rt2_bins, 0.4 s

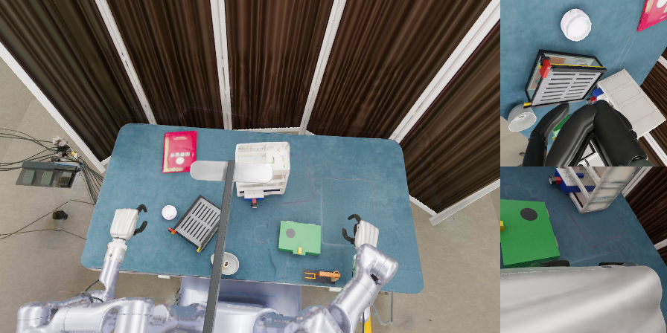R 369 -385 184, 56 58 -59, 83 -37 42, 36, tips -14 95 116, -32 122 143, -31 74 86, -43 74 67, -58 71 57. L 335 364 200, 40 -58 -70, 88 5 47, 32, tips 20 95 119, 44 118 142, 34 77 77, 47 83 63, 62 81 51. Camera 10 -39 1320, 45 3 -89, 8 -100 1

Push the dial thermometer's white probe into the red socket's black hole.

0 122 110 136 108 119 143 143 128 128 128 128 128 128 128 128 128 128 128 128 128 128 128 128 128 128 128 128 128 158 128 128 128 128 128 128 128 128 128 128 128 128 128 128 128
